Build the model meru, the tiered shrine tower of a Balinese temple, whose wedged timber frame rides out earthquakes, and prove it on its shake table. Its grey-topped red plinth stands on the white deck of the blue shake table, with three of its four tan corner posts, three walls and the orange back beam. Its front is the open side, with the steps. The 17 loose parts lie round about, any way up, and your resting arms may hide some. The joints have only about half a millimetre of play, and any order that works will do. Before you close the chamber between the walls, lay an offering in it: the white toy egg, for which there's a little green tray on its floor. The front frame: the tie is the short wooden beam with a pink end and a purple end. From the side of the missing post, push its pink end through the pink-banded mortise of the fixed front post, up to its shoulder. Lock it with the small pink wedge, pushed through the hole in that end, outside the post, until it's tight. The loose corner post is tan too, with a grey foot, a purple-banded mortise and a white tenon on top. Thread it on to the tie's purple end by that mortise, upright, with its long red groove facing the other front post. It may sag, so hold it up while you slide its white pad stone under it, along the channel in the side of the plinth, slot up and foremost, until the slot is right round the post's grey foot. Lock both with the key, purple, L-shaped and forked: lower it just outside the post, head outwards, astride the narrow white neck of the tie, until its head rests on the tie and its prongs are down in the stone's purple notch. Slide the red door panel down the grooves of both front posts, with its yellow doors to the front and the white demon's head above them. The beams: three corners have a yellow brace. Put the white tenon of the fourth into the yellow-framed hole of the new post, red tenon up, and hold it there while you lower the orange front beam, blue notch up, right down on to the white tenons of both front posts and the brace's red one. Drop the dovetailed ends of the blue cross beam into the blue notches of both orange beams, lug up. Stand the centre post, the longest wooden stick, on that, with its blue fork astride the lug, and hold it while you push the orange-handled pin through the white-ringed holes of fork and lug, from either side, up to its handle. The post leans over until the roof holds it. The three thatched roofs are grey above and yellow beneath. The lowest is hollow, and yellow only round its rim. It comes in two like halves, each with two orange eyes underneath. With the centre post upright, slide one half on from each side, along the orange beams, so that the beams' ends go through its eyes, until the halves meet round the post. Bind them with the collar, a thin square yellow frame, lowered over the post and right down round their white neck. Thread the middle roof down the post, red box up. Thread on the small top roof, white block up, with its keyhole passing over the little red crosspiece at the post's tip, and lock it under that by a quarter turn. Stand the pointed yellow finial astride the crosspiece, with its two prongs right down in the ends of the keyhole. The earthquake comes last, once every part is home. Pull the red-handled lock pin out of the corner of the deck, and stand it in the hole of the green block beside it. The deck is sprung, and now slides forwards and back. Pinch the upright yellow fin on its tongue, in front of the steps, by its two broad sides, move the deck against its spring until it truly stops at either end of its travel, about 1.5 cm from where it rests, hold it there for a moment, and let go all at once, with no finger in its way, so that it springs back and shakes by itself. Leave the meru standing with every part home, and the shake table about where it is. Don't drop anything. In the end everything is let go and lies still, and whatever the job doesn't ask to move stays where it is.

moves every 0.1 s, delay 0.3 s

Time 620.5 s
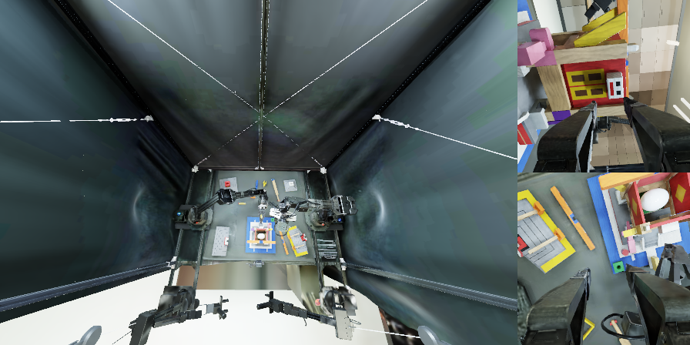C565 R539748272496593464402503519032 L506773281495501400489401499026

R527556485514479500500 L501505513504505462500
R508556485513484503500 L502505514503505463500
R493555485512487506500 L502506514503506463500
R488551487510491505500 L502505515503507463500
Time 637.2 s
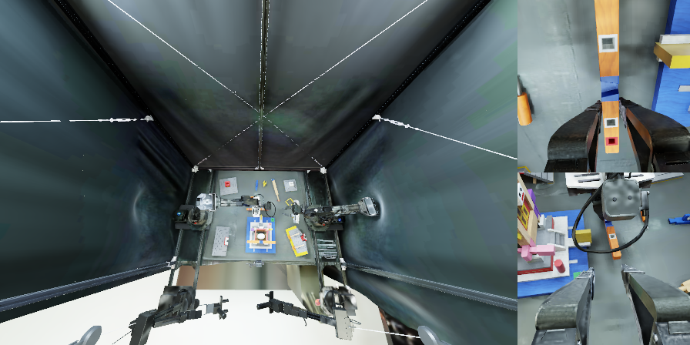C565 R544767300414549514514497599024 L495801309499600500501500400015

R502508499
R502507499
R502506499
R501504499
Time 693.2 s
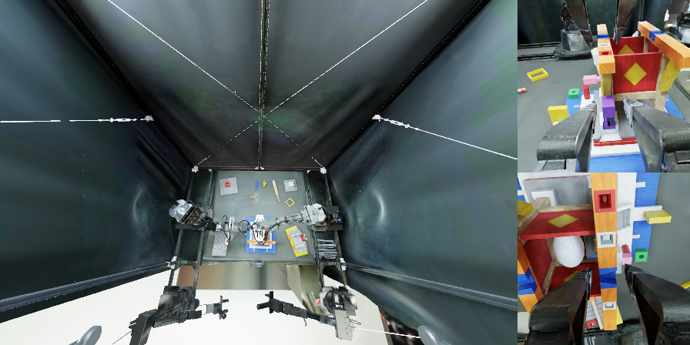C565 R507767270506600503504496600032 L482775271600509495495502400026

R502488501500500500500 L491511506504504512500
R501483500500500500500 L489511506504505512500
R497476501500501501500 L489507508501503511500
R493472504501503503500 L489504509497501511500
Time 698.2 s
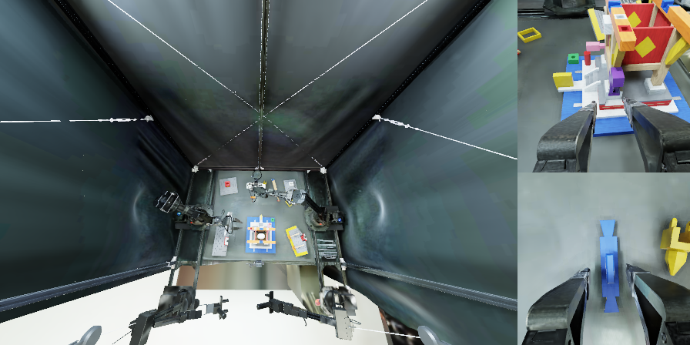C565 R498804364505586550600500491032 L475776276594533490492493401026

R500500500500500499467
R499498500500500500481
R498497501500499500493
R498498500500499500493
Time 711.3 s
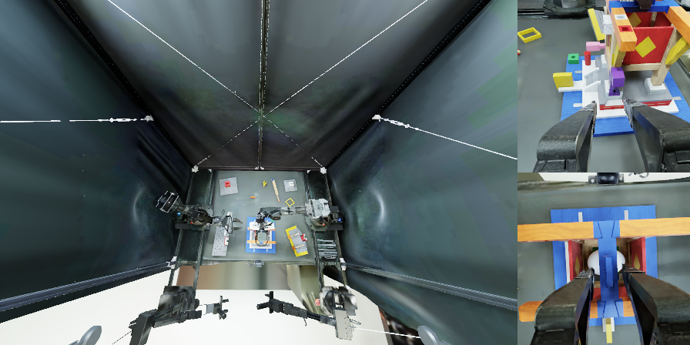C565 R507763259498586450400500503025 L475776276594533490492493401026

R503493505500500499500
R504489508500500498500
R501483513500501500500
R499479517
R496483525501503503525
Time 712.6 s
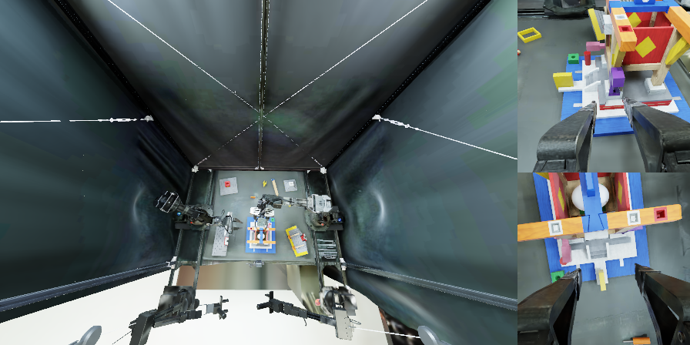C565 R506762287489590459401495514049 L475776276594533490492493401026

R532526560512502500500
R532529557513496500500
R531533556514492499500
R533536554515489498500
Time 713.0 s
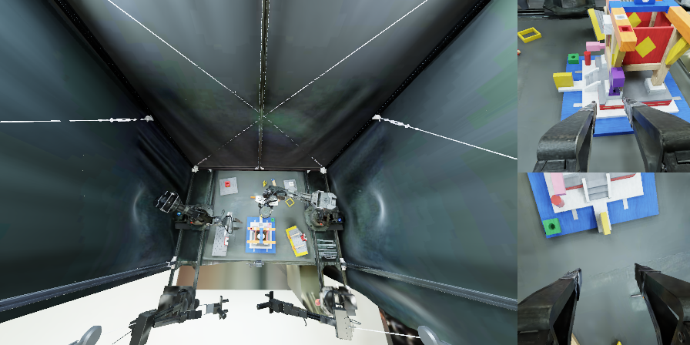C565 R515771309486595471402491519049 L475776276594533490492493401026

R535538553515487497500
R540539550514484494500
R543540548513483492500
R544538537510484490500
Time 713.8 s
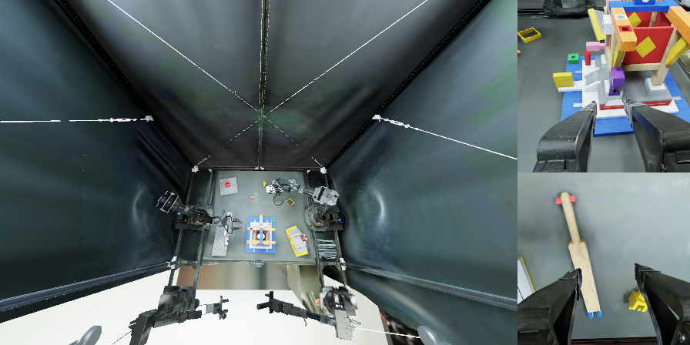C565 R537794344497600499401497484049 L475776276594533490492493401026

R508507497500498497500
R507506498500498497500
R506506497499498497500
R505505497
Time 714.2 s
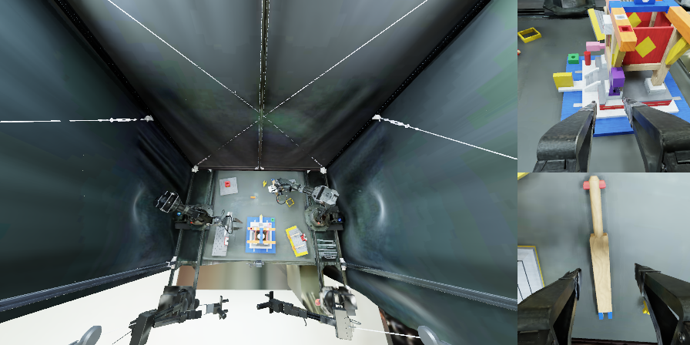C565 R540796346500600500402500481049 L475776276594533490492493401026

R503504498
R501502499
hold
hold
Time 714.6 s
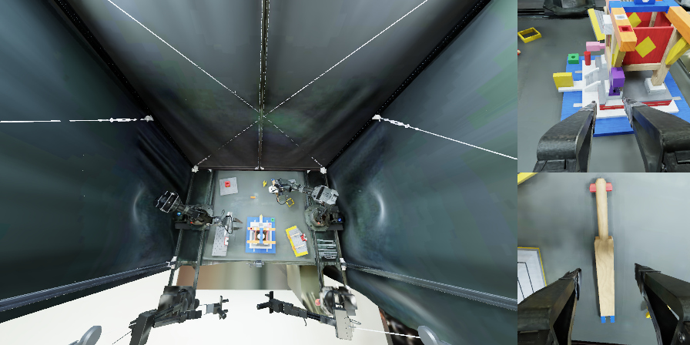C565 R541797345502600499402501480049 L475776276594533490492493401026

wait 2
R498503501501500502500
R496507502
R497513502
R499516501501500501500
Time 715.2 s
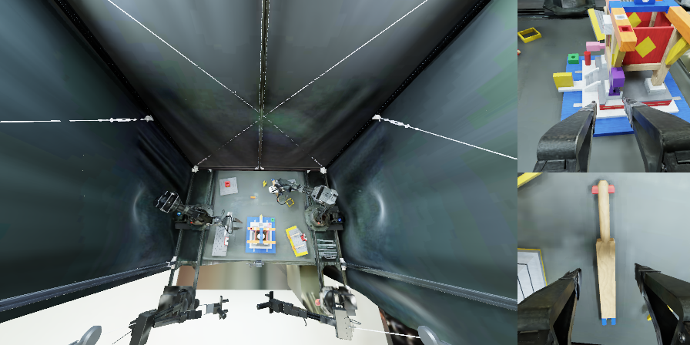C565 R542798345502600499402502480049 L475776276594533490492493401026

R500513500
R501511500
R502509499
R502509499
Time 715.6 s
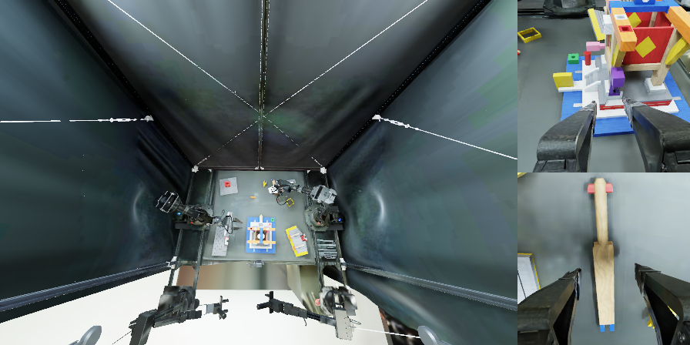C565 R541802346500600501402500479049 L475776276594533490492493401026

R502509499500500499500
R502509499
R502509498499500499500
R501506498
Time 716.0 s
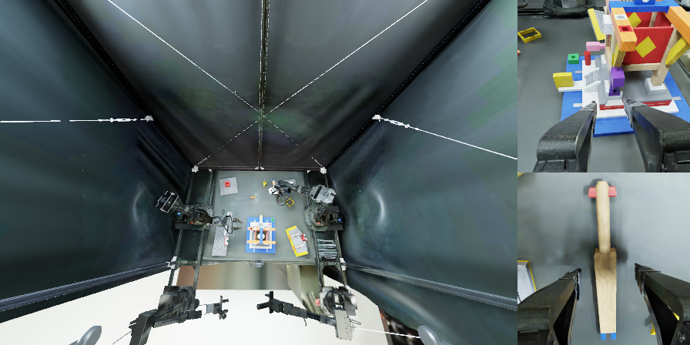C565 R541805346500600501402500479049 L475776276594533490492493401026

R501503499
hold
hold
hold
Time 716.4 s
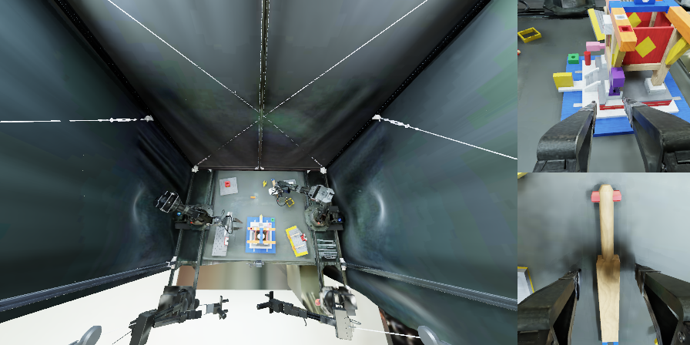C565 R542808345501600500402501479049 L475776276594533490492493401026

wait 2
R500500499500500500460
R500500500500500500460
R500500500500500500473
R500500500500500500488
R500500500500500500488
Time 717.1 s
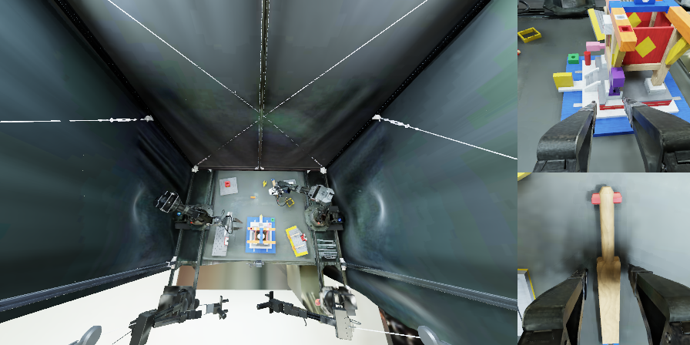C565 R542808345501600500402501479021 L475776276594533490492493401026

R500500500500500500488
hold
hold
hold
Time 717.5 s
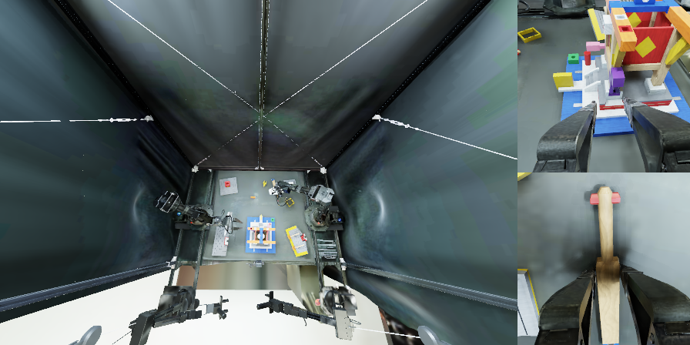C565 R542808345501600500402501479021 L475776276594533490492493401026

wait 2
R502492497499500498490 L502489492500501495500
R505485495498500496490 L503479484501502490500
R497474488495503499490 L503469476500502487500
R485465482494505503490 L503464473499502486500
R470462471489509508490 L500463475498501486500
R460464460485511510490 L498464478498500487500
R458465456483511510490 L498470483497498490500
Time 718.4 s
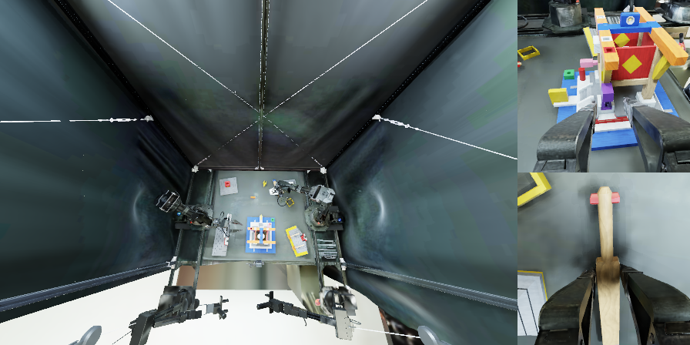C565 R543803341505600493402504482021 L476768270597521488489495401026

R459465454482510510490 L498477487497498494500
R460461452480509509490 L499485492498499496500
R460458451479508509490 L500492496
R462453449478506509490 L500496498
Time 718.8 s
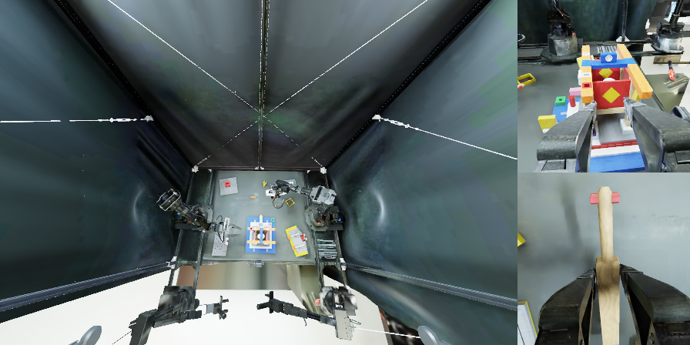C565 R532794326495596473400494495021 L475758264599509489490494401026

R463450447477505509490 L500497498
R466447447476504508490 L500497498
R468443447475503508490 L500497498
R472440448475501507490 L500498498
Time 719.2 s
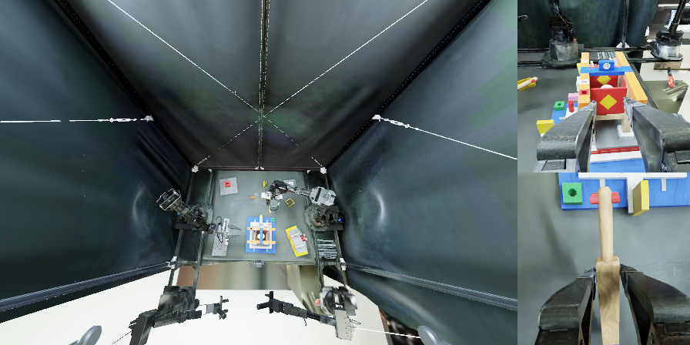C565 R520781309485585450401486507021 L475756263599507490491493401026

R475438449474499507490 L500498498
R480436451474497507490
R484434453474496506490
R489432455475495506490
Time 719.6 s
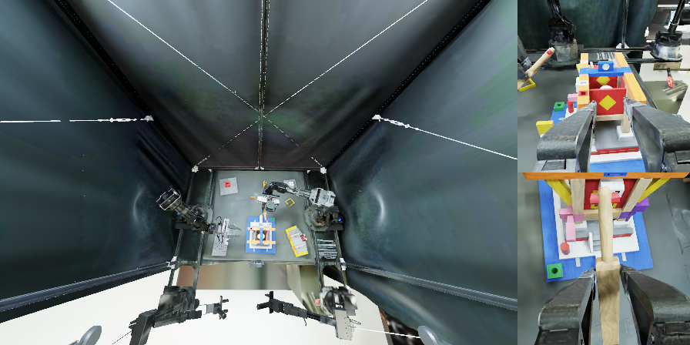C565 R511762292478565427402483514021 L475756263599507490490493401026

R493429456475493507490
R498428460475492507490
R502427463475490506490
R503440465476490500490
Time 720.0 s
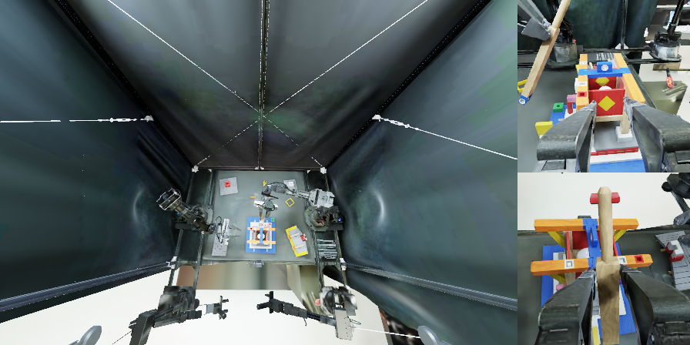C565 R507741276479539410403482514021 L475756263599507490490493401026

R503451467477490495490
R498472471481491489490
R493487477484492485490
R494494487491495490490
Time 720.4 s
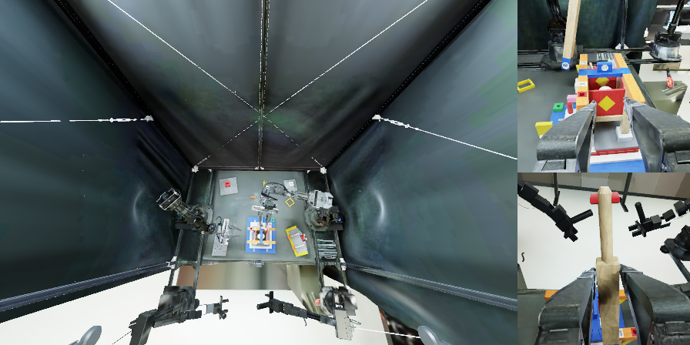C565 R508722265489512401401486509021 L475756263599507490490493401026

R497492494495498497490
R500490498
R500490498
R500492498
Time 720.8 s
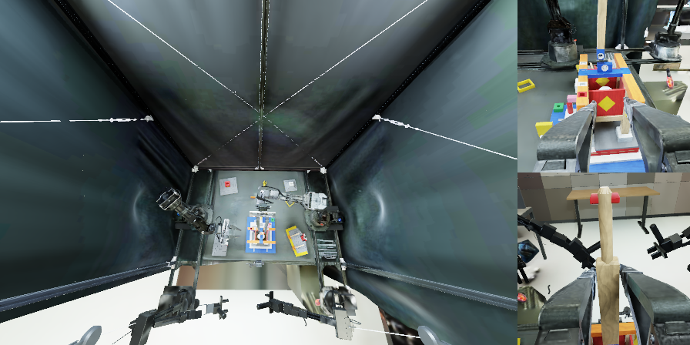C565 R507721259496501400400501504021 L475756263599507490490493401026

R500492498
R500494499
R500496499
R501498499
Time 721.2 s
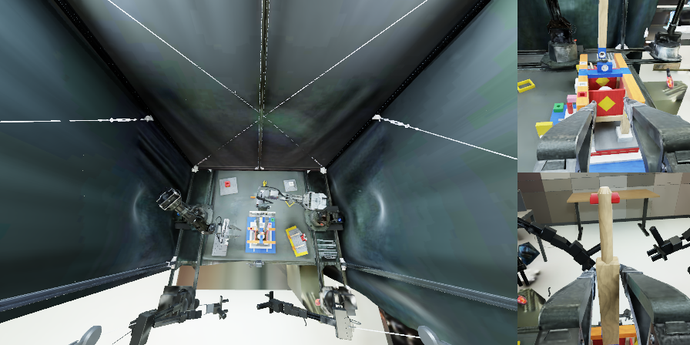C565 R506720259496500400400501504021 L475756263599507490490493401026

R501498499
hold
hold
hold
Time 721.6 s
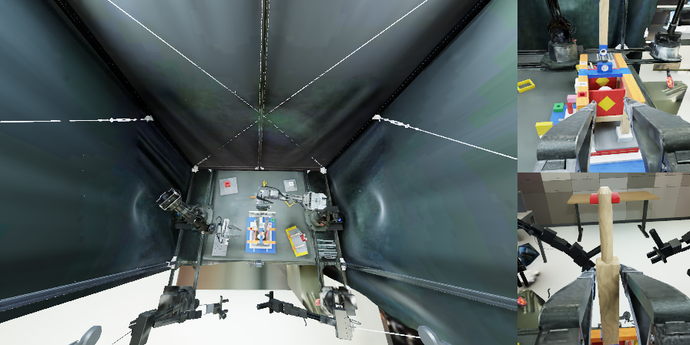C565 R506719259497500400400501503021 L475756263599507490490493401026

hold
R501502499
R502505499500499501490
R501508499
R501511499499499499490
R499513500
R499512500
R499510500
R500508500
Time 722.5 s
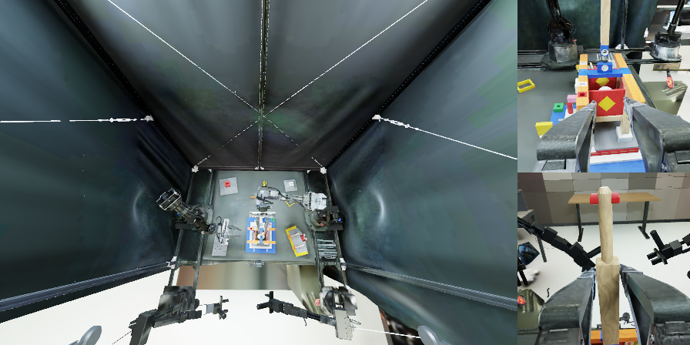C565 R507720258498499400400499502021 L475756263599507490490493401026

R499507500
R500507500
R500506500
R500504500
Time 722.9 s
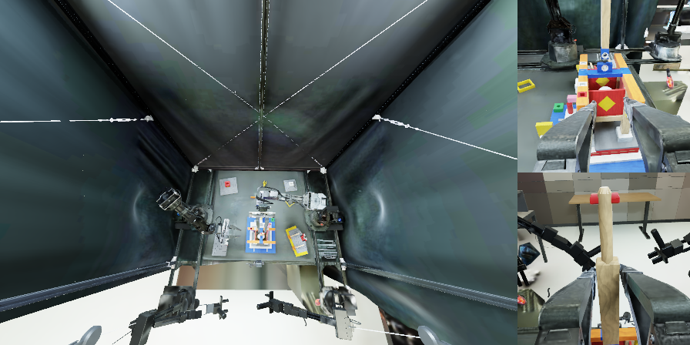C565 R507721258498499400400500502021 L475756263599507490490493401026

hold
hold
hold
hold
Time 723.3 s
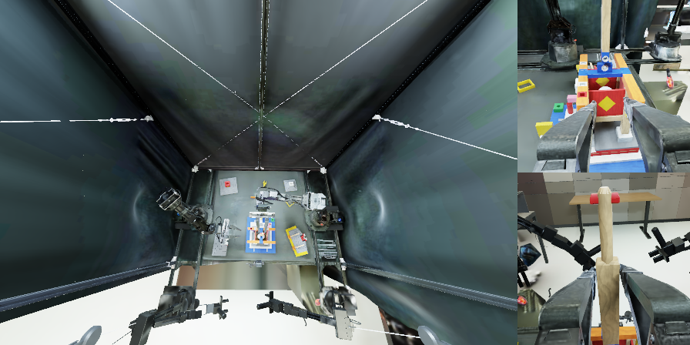C565 R507722258498499400400501502021 L475756263599507490490493401026

hold
R500501500
R500503500500499499490
R501505500
R500505500
R500504501
R500504500
R500505500
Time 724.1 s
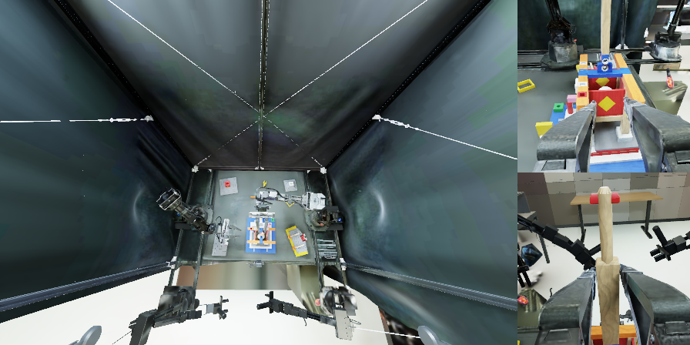C565 R507724259498498400400502502021 L475756263599507490490493401026

R500503500
hold
hold
hold
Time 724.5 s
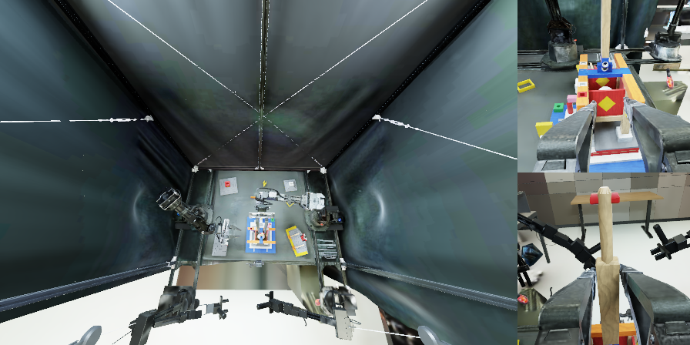C565 R507725259498498400400502502021 L475756263599507490490493401026

hold
R500502500
R500504500
R500505500
R500507500
R500504500
R500503500
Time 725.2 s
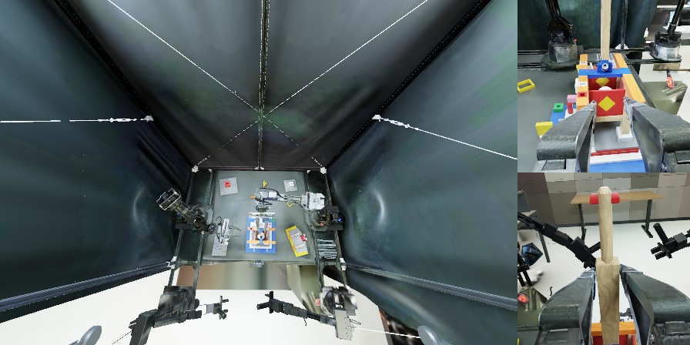C565 R507726259498499400400502501021 L475756263599507490490493401026

hold
hold
hold
hold
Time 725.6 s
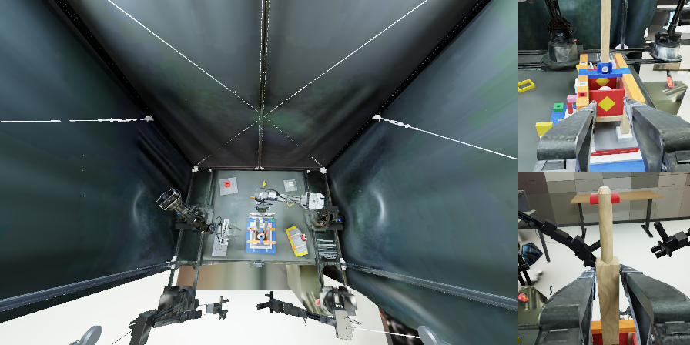C565 R507727259499499400400502501021 L475756263599507490490493401026

L503515508506499507516
L506530515512499514516
L507538525517498519509
L506540530519498520500
L502540530518501521500
L499539530516502521500
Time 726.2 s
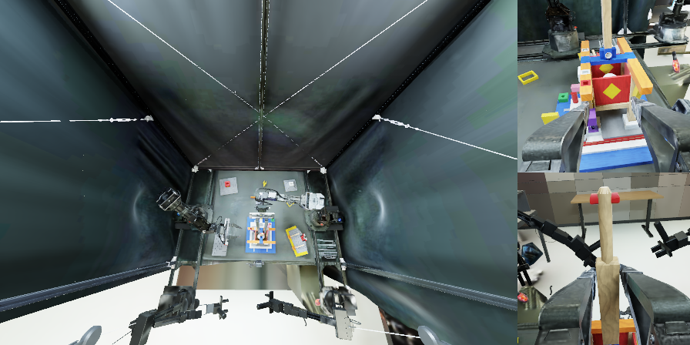C565 R507727259499499400400502501021 L476764267597521492490505401042

L499539534513502522500
L500537536510501522500
L504533543506498520500
L509530546502495519500
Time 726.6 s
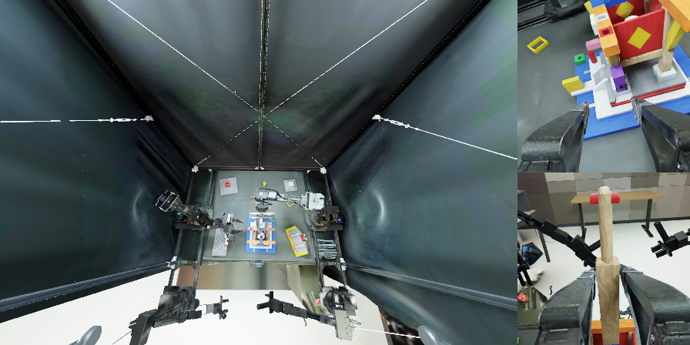C565 R507727259499499400400502501021 L476778277588547496483524404042

L511526548499494517500
L511523547497494515500
L508519544495495512500
L507516542494496510500
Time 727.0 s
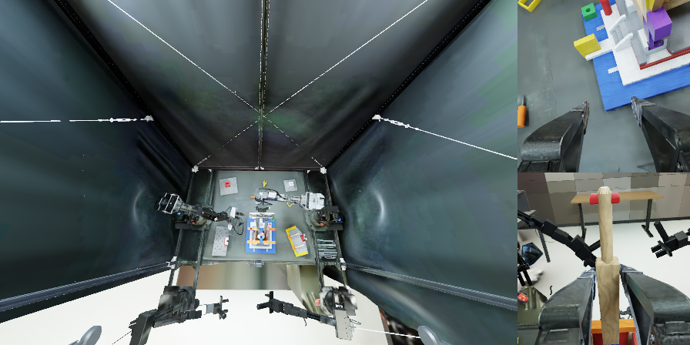C565 R507727259499499400400502501021 L478789293575567502480526406042

L505513541493496507500
L504512541492496506500
L504509540491496503500
L503507539492497502500
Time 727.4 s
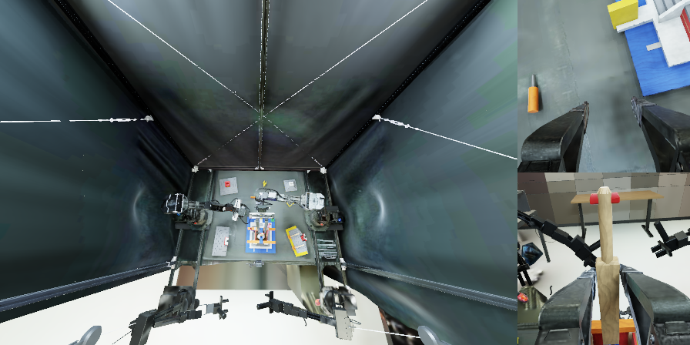C565 R507727259499499400400502501021 L480795308565576502480519404042

L502505538492496501500
L501503536492496500500
L499503534493497499500
L499501532494498497500
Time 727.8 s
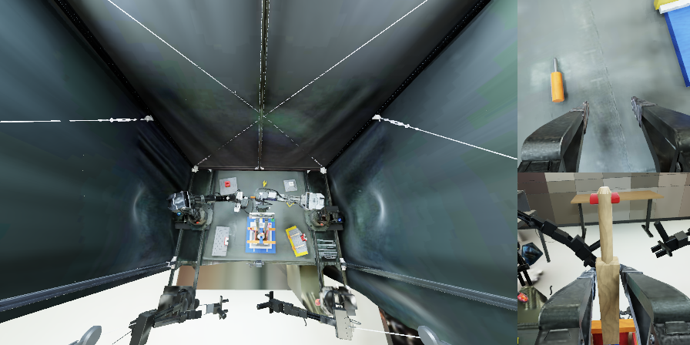C565 R507727259499499400400502501021 L481799323562579497483510402042

L499500528495498497500
L500499525496497497500
L501498514497498498500
L501498505
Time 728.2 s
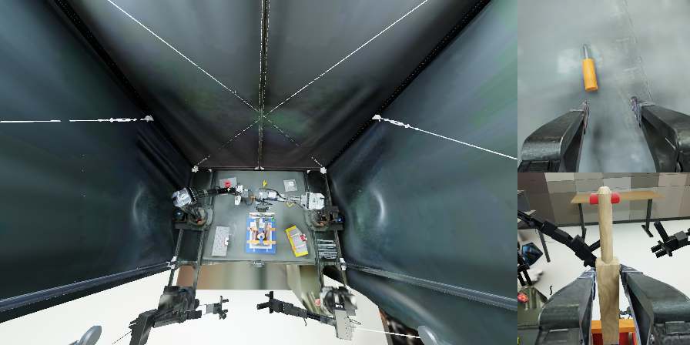C565 R507727259499499400400502501021 L480800334563578494485504401042

L502498500
L502498500
L501498500
L501498500
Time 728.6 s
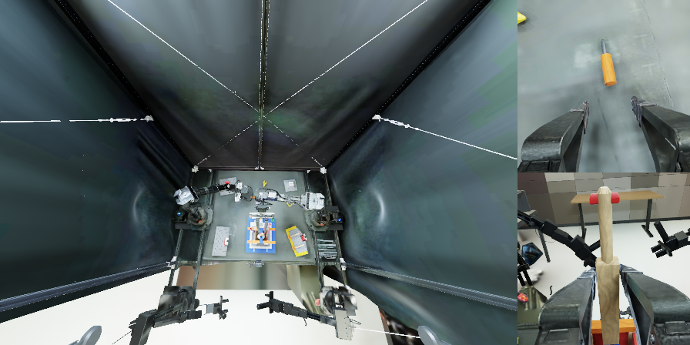C565 R507727259499499400400502501021 L480800338563577493486503401042

L501498500
L501498500
L500498501
hold
hold
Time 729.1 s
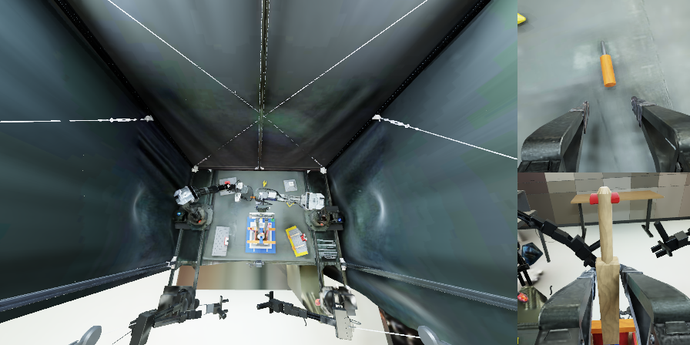C565 R507727259499499400400502501021 L480800337564577493486502401042

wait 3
L503501500
L506504500502500499500
L510509499
L511514497
L509513495
L508512494
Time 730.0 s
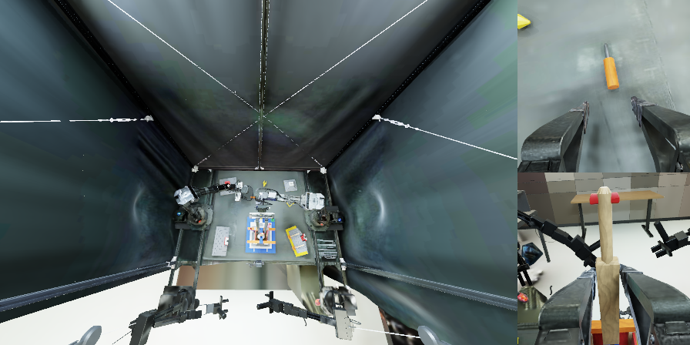C565 R507727259499499400400502501021 L482800339565576494487504401042

L507511495
L506511495
L506510496
L505510496498501501500
